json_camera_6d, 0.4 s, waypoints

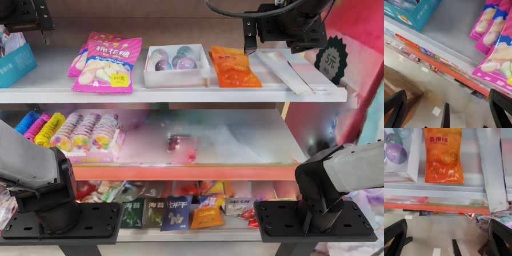R 160 -163 466, -5 17 98, 100 -4 6, 97. L -344 -170 447, -31 32 89, 86 -30 41, 98. Camera 598, 1 -80 -60
{"right": {"position": [0.160, -0.163, 0.466], "rotation": [-0.049, -0.984, 0.170, 0.998, -0.040, 0.057], "gripper": 0.097}, "left": {"position": [-0.344, -0.170, 0.447], "rotation": [-0.401, -0.899, 0.177, 0.860, -0.303, 0.410], "gripper": 0.098}}

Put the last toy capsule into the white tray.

{"right": {"position": [0.154, -0.160, 0.469], "rotation": [-0.066, -0.980, 0.188, 0.995, -0.051, 0.086], "gripper": 0.098}, "left": {"position": [-0.344, -0.170, 0.447], "rotation": [-0.400, -0.899, 0.177, 0.860, -0.302, 0.411], "gripper": 0.098}}
